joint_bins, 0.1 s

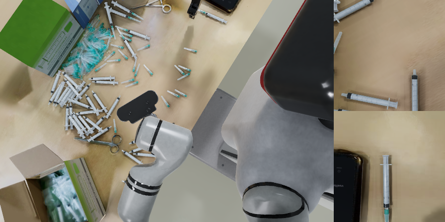R joints 39 80 -125 -89 -110 -81 37, 305 -215 50, 0 11 -99, -11 99 11, 12. L joints -34 -93 133 122 129 100 -232, 184 168 55, 0 0 -100, -46 -89 1, 18. Camera 182 154 754, 4 -8 -100, -85 -53 1

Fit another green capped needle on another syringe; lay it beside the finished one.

143 141 122 128 122 120 144 49 128 128 128 128 128 128 128 69
